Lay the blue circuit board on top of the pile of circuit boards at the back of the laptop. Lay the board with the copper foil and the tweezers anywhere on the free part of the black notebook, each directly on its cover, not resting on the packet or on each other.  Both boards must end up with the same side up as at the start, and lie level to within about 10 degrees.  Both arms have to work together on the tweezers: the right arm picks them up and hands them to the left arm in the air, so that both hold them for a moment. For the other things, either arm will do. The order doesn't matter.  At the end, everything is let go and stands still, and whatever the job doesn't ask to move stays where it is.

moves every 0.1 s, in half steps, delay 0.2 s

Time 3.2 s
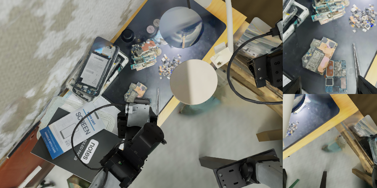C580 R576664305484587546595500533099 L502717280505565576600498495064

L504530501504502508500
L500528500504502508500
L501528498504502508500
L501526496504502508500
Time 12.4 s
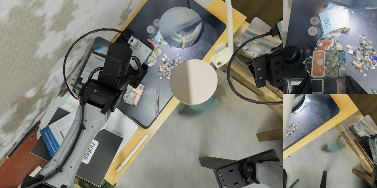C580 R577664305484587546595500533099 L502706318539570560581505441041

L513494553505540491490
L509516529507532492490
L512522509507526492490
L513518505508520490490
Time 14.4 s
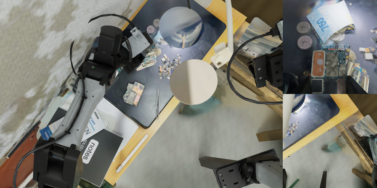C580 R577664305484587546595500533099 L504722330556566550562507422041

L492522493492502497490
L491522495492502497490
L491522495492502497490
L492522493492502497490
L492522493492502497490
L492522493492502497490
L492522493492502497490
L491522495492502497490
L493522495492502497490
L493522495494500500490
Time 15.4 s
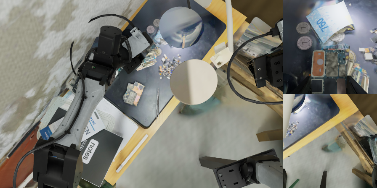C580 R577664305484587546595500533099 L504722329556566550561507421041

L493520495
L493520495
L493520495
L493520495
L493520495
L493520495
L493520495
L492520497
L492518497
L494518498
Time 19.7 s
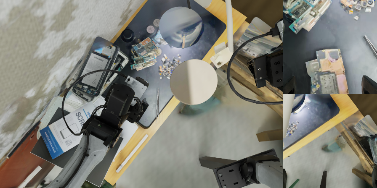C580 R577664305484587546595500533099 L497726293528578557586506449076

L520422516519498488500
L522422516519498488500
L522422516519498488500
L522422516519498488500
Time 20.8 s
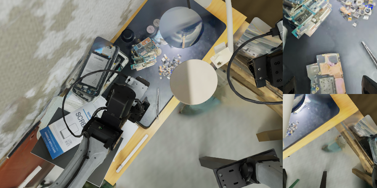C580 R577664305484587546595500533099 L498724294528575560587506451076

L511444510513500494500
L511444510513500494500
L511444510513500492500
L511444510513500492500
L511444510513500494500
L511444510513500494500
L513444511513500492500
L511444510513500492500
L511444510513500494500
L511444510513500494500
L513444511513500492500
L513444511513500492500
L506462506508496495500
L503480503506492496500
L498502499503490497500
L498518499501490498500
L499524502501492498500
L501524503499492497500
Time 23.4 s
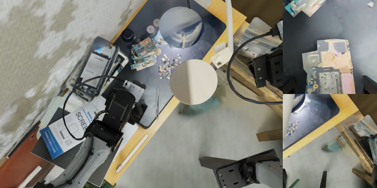C580 R577664305484587546595500533099 L495734293524576560590506457076

L505518498
L504518495
L503518492
L503518492
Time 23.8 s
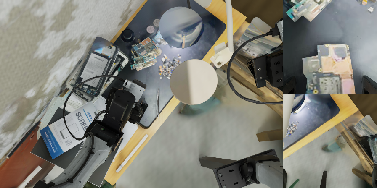C580 R577664305484587546595500533099 L496734294524575562590506457076

L503518492
L503518492495498502500
L503518492495498502500
L503516492
R497510486504502501495 L503516492495500502460
R493520472508504501495 L503518492495500502460
R486532450515506501487 L503516492495500502480
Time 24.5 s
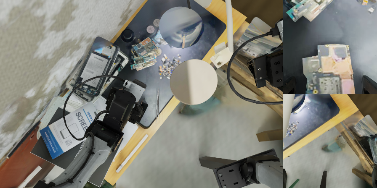C580 R577664305484587546595500533098 L496734294524575562590506458066

R483534436519508500489 L503516492493500502489
R489528443516510502495 L501518492493500502489
R489532447516514502487 L502516494495500502489
R486540450516516502488 L503516492495500502490
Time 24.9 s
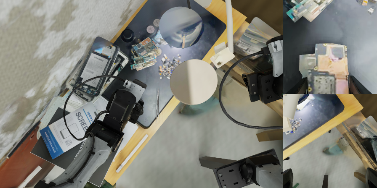C580 R573670297483584552594499533084 L496734294524575562590506458047

R485550441516518502494 L501516492493500502490
R488546445521520501488 L503504492493500502490
R489546449523524502488 L502490494493500502490
R491546454523528502494 L503476497
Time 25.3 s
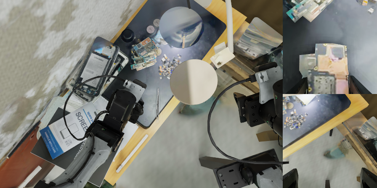C580 R568678286482579559594497533069 L496734294524575562590506458047

R489544464524534504488 L503452492
R491544471528538506489 L500430489
R490540475531540509495 L503408492
R480536484534540512491 L502388490506502494490
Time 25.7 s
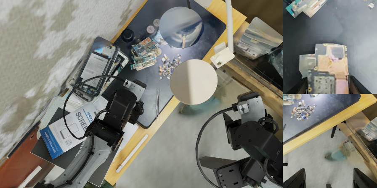C580 R562688275483575564594493533053 L495733291522579558590506457047

R467532492534538517491 L500368487512502490490
R460532494534534519495 L502350488518502485490
R475516499527528520500 L507366498520502486490
R468518506523522519495 L499394480517502487490
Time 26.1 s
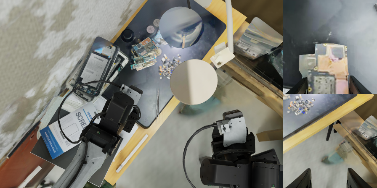C580 R556698269492568573597487523042 L491727284518584551590506457047

R454522509522518516500 L489416460512502490490
R440532506521514512500 L479422439508502490490
R457526506518508504500 L488428457508502490490
R457522512516506504500 L488440455509502488490
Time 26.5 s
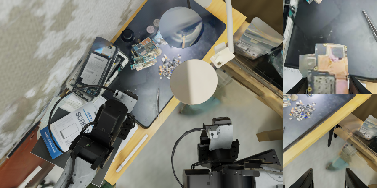C580 R549704268497562579599491511037 L488718278520582553590506457047

R448518520514506507500 L484454445508502490490
R437526526516506502500 L475460427505502491490
R455514524515504501500 L486454450508502490490
R451508525513504500500 L488458451508504490490
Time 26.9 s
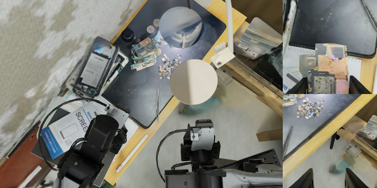C580 R540711269499559581599492508037 L483715268520583552590506457047

R439508527514504503500 L484468443506504489490
R428518529515504501500 L477472428503504491490
R448510526513504500500 L488468451506502489490
R453508524513504500500 L487470453508502490490
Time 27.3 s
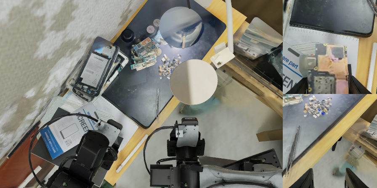C580 R532718271501557582600492504037 L478714257520584551590505456047

R449510524512504502500 L482480445506502489490
R444518525514504503500 L478484432503502491490
R453518524513504500500 L479490435506504489490
R460518522513504500500 L480498438506504489490
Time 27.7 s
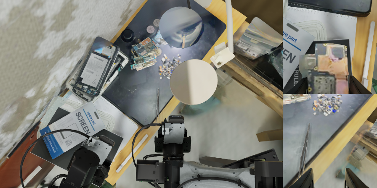C580 R525723274503555583600492502037 L473715246520584550590504456047

R468508518512502502500 L486500450505502491490
R477502515512502502500 L497512473505504491490
R484494514511502504500 L505524491505502491490
R484492514509502503500 L508524496505502491490
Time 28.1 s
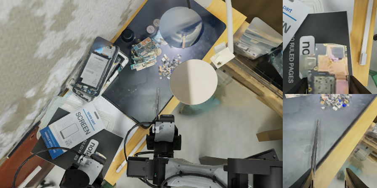C580 R520729275505554584600490501037 L469718236521585549589503455047

R487490512509502503500 L510516502507502492490
R487488512509502503500 L512508509508502490490
R488486510509502503500 L512506509507502492490
R488486510509502503500 L512502509505502491490
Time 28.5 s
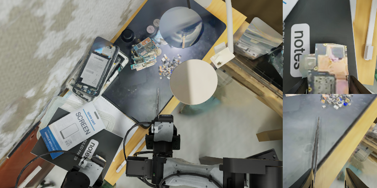C580 R520730276505553585599490500037 L468726234521585548589503455047

R488486510509502505500 L512498509507502492490
R488486510509502503500 L514494509507502492490
R490486511509502503500 L510498508507502492490
R488484510509500503500 L509500505505502493490
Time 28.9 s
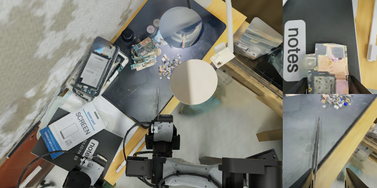C580 R520730276505553585599490500037 L468730234522585548589502455047

R490484511509500505500 L508500503502502494490
R490484511509502503500 L506500500
R492486510508502503500 L506500500
R492484510508502503500 L504500499
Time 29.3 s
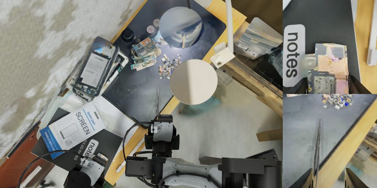C580 R519730276505553585600491500037 L469730235524583550589502455047

R492484510508500503500 L505500498
R492486510508500503500 L503500497
R494486511508502501500 L503498497
R494486511508502501500 L503498497
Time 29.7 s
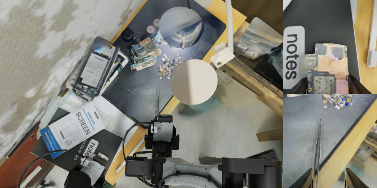C580 R519730276504553585600491500037 L469730235524583551589502455047

R492484510508502503500 L503498497
R492486510508500503500 L503498497
R492486510508500503500 L503498497
R494484511508502501500 L503498497
R494486511508502501500 L503500497
R492486510508502503500 L503502497
R492484510508500503500 L503502497
R492484510508500503500 L503502497
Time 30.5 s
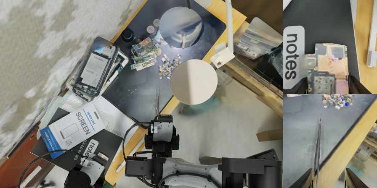C580 R519730276504553585600491500037 L469730235525583551589501455047

R494486511508502501500 L503500497
R494486511508502501500 L503500497
R492484510508502503500
R492484510508500503500 L503500497
R492486510508500503500 L503502497
R492486510508502501500 L503502497
R494484511508502501500 L503502497
R492484510508502503500
R492486510508500503500
R492486510508500503500
R494486511508502501500
R491490514510502502500
R486494516512502502500
R483496517512502502500
R481496517512502502500
R479494518512502502500
R479496518514500503500
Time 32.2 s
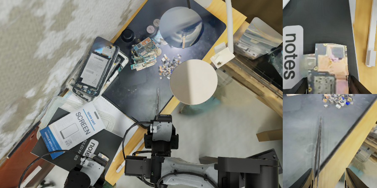C580 R519732276505552585600491500037 L469730235525583550589501454047

R481498517514500503500
R488500515511500500500
R493502512510502497500
R495502513510502497500
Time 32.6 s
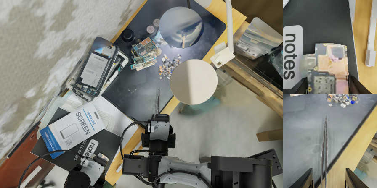C580 R517733277504550586600493499037 L469730235525583550589501454047

R496506511508500496500
R500500500500500500500
R500500500500500500500
hold
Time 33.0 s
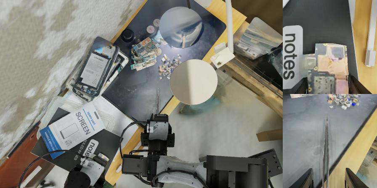C580 R516734278504548588600493499037 L469730235525583550589501454047

hold
R500500500500500500490
R500500500500500500490
R500500500500500500495
hold
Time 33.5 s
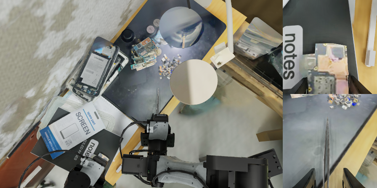C580 R516734278504548588600493499030 L469730235525583550589501454047

hold
hold
R502500501500500500488
R502500501500500500488
R502498501501500498494
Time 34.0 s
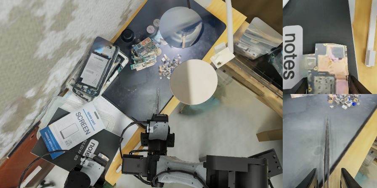C580 R516734278504548588600493499025 L469730235525583550589501454047

hold
hold
hold
R499498502502500501491
R499498502502500501491
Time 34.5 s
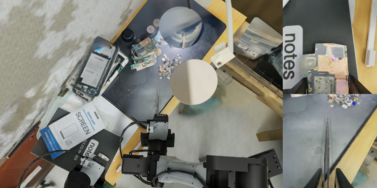C580 R516734278504548588600493499016 L469730235525583550589501454047

hold
hold
hold
hold
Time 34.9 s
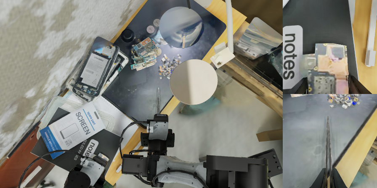C580 R516734278504548588600493499008 L469730235525583550589501454047

R502498501500500500493 L500500500500500500508
R502498501500500500493
R500484500500494500494 L500498500500500500529
R498470499500488500494 L500496500501500498529
R496456494500476500494 L499494502503500499515
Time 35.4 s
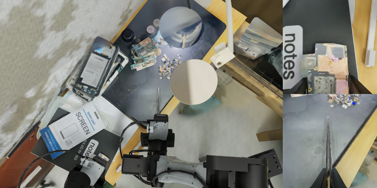C580 R516734278504548588600493500008 L470730235526583550589500454054

R488446491498466499494 L499494504
R488450485498456493494 L499480504502504501500
R488460481498450489494 L500464506503510499500
R487474476498446482494 L502438513506522496500
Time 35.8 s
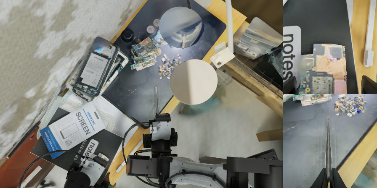C580 R515728277492548587599498510008 L470730235527582550589500453075

R485482471498442482494 L506418524509530493500
R482490468498440482494 L514404537516540491500
R478494467498440482494 L519400543521546488500
R476498466499440485494 L515416540520550490500
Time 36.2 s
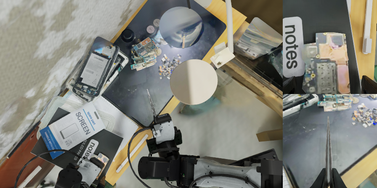C580 R513723275471548582594499534008 L467727233530585543585497448075

R475498463498438489494 L512428536520552490500
R475500463497440490494 L510436538520552490500
R474498461496438492494 L509440539523552489500
R469496457496438492494 L507448541523552489500
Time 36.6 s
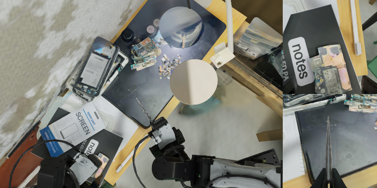C580 R510722270451551571581496559008 L467720236541583537574493433075

R468494454496438494494 L505452540525552490500
R463490450496436499494 L502458541525552490500
R463488449496436501494 L499462544527552491500
R463486444496436501494 L498468546527552491500
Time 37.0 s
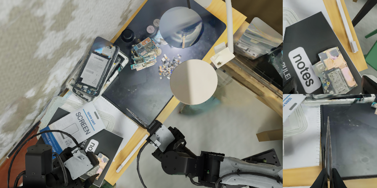C580 R507722265436554554562495578008 L466718238553581526557489419075

R462482442496434501494 L496470547529550491500
R458474438495434502494 L496472547529550491500
R455466437494434504494 L496474547529548491500
R448454439495440509494 L499478551529548491500
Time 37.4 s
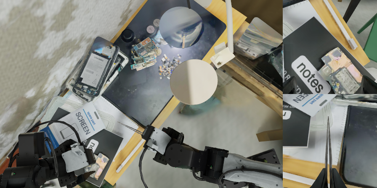C580 R503723260426557534539496592008 L465719242562577515537488408075

R444446444496444511494 L501480549527546491500
R452454451497452509494 L525484549526540492500
R460462458495460507494 L547488547526534492500
R471470468496472505494 L541484538521522495500
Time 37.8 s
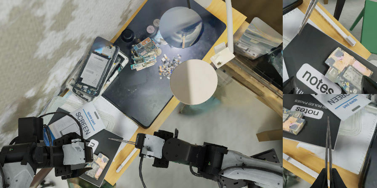C580 R499720252420559512514499599008 L465720245567574503515490402075

R477472477497480508494 L544480533517512495500
R480474484497484508494 L542478530516504497500
R481476487498486506494 L546480525512502496500
R480476491498488506494 L538480518508498496500
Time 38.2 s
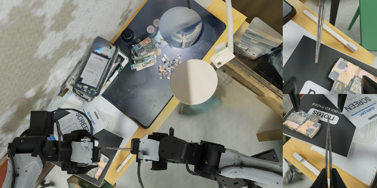C580 R496718248419559502503500600008 L471721247568573498503495400075

R481476493500492506494 L532480512506496496500
R483478494499492508494 L527480508506496496500
R483478494497494508494 L525478507506498496500
R483480494498494506494 L525478507506498496500
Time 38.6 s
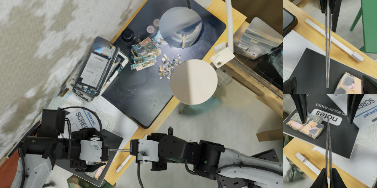C580 R496718248419559500500500600008 L477721248568573499502497400075

R483478494498494506494 L523480508506498496500
R483484494498494506494 L521480507506498496478
R485490495497494503494 L520480509508498496478
R485490495497494503494 L517478511508498496490
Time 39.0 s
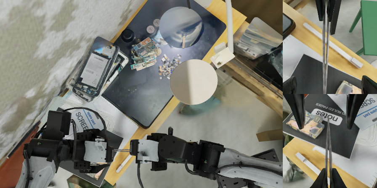C580 R496718248419559500500500600008 L479722247569573499503496400070

R483484494498494506494 L513478511508498496500
R483480494498494506494 L509478512508500496500
R483478494498494506494 L509478512508500496500
R483478494497494508494 L509478512510500497500
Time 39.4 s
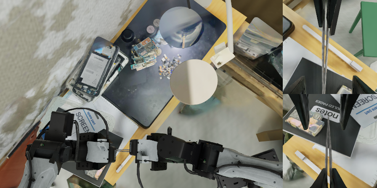C580 R496720248420560500500501600008 L481722247569573499503495400054

R483478494497494508494 L509478512510500497500
R483478494497494508494 L509478512510500497500
R483478494497494508494 L506478513510500497500
R483478494497494508494 L506480513508500496500
R483478494497494508494 L507482511508500496500
R486482497500496506494 L507484511507500498500
R490486498 L507484511505500498500
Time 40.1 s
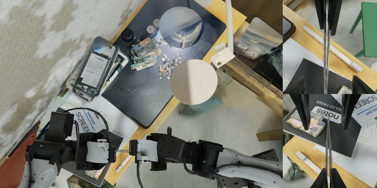C580 R496719247420560499499501600008 L481721247569573499503496400054

R494494500 L505484510505500498500
R496494499 L505484510507500498500
R496494501 L505484510507500498500
R496494499 L505484510507500498500
R496494499 L505484510505500498500
R496494499 L505484510505500498500
R496494499 L505486510505500498500
R496494499 L505486510505500498500
R496494499 L505486510505500498500
R498496499 L505486510505500498500
L505486510505500498500
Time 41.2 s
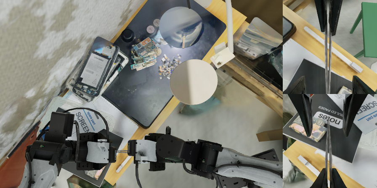C580 R494717247419558498498502600008 L481721247569573500504496400054

L505488510505500498500
L503488510
L503490510
L501492509
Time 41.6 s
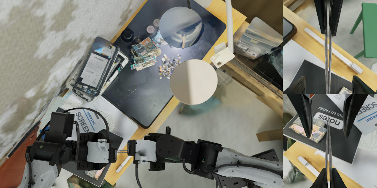C580 R494717247419558498498502600008 L481720247569572500504497400054

L501492509
L501492509504502499460
L501492509504502499460
L501492509504502499467
L501492509504500499485
